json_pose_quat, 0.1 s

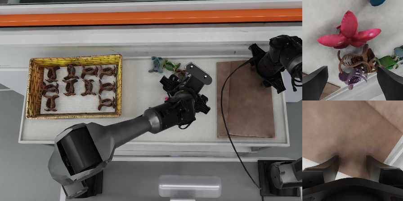R 311 -270 -59, 4 2 -100, 90 44 5, 51. L 263 -34 -23, 48 -9 -87, 57 79 23, 79. Camera 3 0 846, 25 8 -96, -2 -100 -9
{"right": {"position": [0.311, -0.270, -0.059], "rotation": [0.014, 0.528, 0.849, 0.019], "gripper": 0.051}, "left": {"position": [0.263, -0.034, -0.023], "rotation": [0.251, 0.322, 0.912, 0.038], "gripper": 0.079}}

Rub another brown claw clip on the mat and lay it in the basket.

{"right": {"position": [0.300, -0.272, -0.064], "rotation": [0.000, 0.521, 0.854, 0.003], "gripper": 0.050}, "left": {"position": [0.268, -0.030, -0.037], "rotation": [0.246, 0.314, 0.916, 0.042]}}
